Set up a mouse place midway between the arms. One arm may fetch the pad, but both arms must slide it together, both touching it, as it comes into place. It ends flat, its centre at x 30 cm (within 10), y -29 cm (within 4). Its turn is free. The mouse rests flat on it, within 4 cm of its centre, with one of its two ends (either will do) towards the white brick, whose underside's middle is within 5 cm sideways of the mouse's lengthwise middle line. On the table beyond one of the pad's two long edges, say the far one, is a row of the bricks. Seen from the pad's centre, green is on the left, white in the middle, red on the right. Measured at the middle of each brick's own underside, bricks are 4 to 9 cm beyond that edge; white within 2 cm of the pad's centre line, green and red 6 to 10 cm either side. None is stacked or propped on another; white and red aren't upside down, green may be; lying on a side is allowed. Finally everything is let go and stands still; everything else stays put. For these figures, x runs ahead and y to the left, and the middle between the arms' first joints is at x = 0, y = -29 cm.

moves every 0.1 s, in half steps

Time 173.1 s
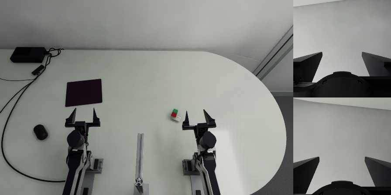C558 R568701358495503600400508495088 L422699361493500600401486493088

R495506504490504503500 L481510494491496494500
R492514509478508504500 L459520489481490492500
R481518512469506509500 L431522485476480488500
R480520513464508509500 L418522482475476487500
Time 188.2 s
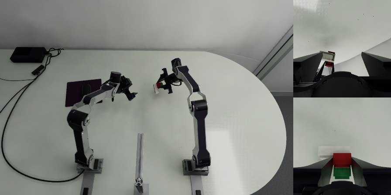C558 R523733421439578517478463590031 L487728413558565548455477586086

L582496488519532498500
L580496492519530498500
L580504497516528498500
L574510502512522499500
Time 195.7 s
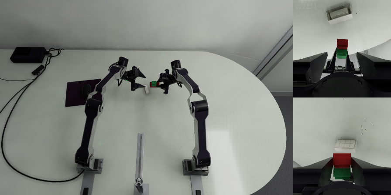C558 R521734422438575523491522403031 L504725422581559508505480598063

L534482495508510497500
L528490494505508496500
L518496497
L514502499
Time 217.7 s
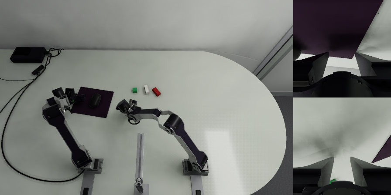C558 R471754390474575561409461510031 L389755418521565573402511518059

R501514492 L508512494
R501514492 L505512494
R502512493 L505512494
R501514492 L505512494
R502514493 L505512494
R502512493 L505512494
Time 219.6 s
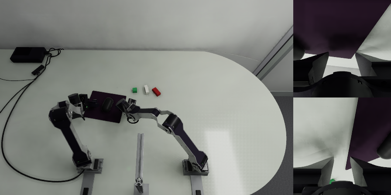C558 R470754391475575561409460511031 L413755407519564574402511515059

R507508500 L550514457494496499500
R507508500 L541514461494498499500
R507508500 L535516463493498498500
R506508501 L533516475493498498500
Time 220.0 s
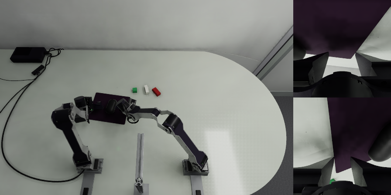C558 R470754392475575561409460511031 L419755403516564575401511512059

R506508501 L538516481493500498500
R519508498500498497500 L553516480492504496500
R532506493500496497500 L566516475494506495500
R540506487499494498500 L575518470494506495500
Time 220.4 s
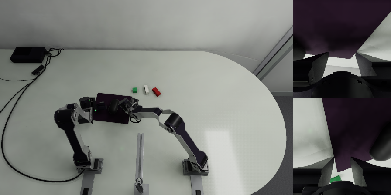C558 R475754393477575562408462512031 L424755402512564576401510507059

R542504483497492500500 L577520469491506494500
R541504479497490500500 L575518463491506494500
R541504479499490498500 L573518460491506494500
R539504478499490498500 L571518458492506496500
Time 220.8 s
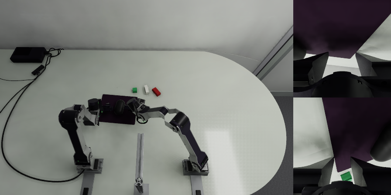C558 R485754391476575561408463509031 L434755399510563577401511504059

R540502477497490500500 L573520460492506496500
R540500477497492500500 L573518460491506494500
R540500480497492500500 L572520463489506496500
R538502484499492498500 L572522466490508497500
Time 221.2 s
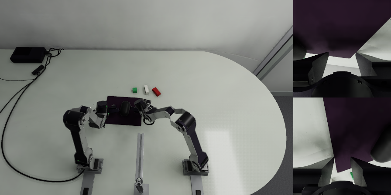C558 R495754389475576560407464506031 L443755396507563577401512500059

R539502485500492500500 L573520467490508497500
R540502487500494500500 L575520470490510497500
R545498486 L578520474490512497500
R543500487 L579518478489512496500
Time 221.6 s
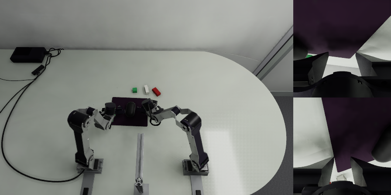C558 R504754388475576560406465505031 L452755393506563577401511498060

R543498487499496498500 L578518481489512496500
R546498491 L578520484492512496500
R542500493 L578518484492512496500
R542500493 L577518482492512496500
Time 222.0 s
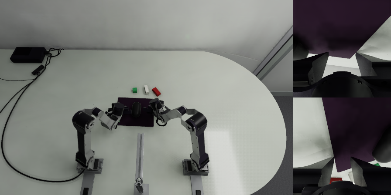C558 R514754388475577559406466505031 L462755393506563577401512499060

R542498493499496498500 L578520484492512496500
R541498491 L577518482492512496500
R536496491 L570516482490512497500
R524494489 L558514481490512497500
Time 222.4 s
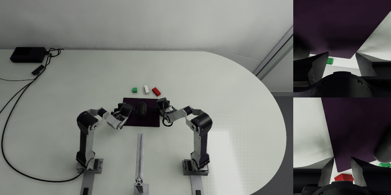C558 R523754388477577559406467505031 L471755392507564576401511500060

R518494491 L551516484492510496500
R512496496 L546514485494508495500
R509498498 L544512485494508495500
R508496497502496499500 L539512485494510495500
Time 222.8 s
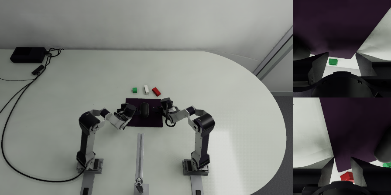C558 R527754387477578559406468506031 L476755391507565576401511500060

R501494494 L535512486494510495500
R502496496 L534512489494508495500
R505496496 L537510489494508495500
R505494496 L536510488494508495500
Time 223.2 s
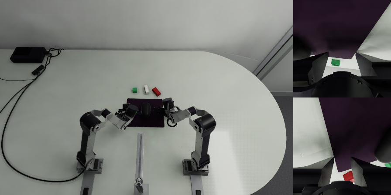C558 R530755387478578559405468506031 L478755390507565576401511500060

R499494496 L532510489495508494500
R494494495 L526510491496508495500
R491494494 L523508490496508495500
R490494497 L522508489496508495500
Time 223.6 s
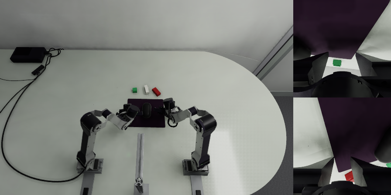C558 R530755387478578559405469506031 L479755390507565576401511500060

R500500500500500500500 L500500500500500500500
hold
hold
hold
R496500498
R496500498
R496498498
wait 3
R496498498
R496500498
R510500497 L488502501
R523502497 L474504499
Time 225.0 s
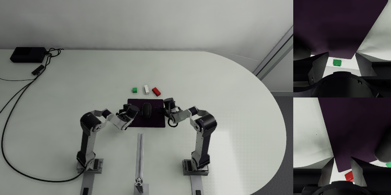C558 R531754387476578558406467505031 L479755390509565576401512501059

R539490495 L460492500
R548476494 L447478500
R539454495 L446456505501494502500
R524430505506500501500 L460432513504494499500
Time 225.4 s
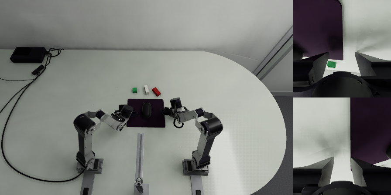C558 R540753383479581554405470508030 L471754386508569572400509502058

R515412516511498502500 L473412521510496497500
R513410518511498502500 L478404524512496496500
R509412521512498503500 L480408523511496494500
R509418521513498500500 L483412523511496494500
